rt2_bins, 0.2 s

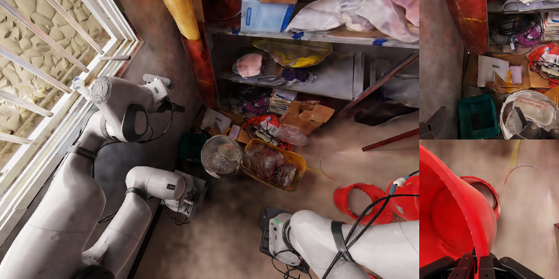R 465 -856 564, -17 -5 -98, 98 12 -17, 5. L 348 368 820, 47 1 -88, -3 -100 -3, 89. Camera 76 -5 1346, 28 27 -92, 34 -93 -17

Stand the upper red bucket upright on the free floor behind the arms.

0 127 128 127 128 129 128 255 128 128 128 128 128 128 0
